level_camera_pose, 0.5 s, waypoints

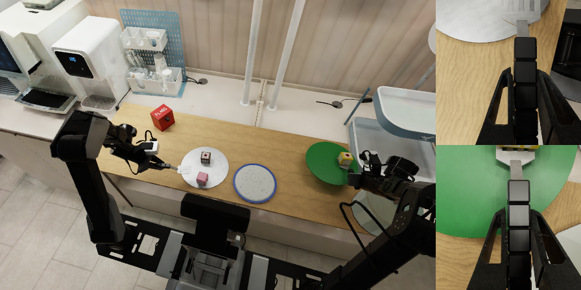R 506 764 397, 2 78 62, 100 2 -6, 16. L -220 767 446, 68 73 2, 0 2 -100, 16. Camera 904, 0 82 58, 100 0 0
R626691349502578562600502494016 L445692362568573502500502400016

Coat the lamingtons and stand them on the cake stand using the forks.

R627686353501591542600501494000 L443693361568573501500501400000
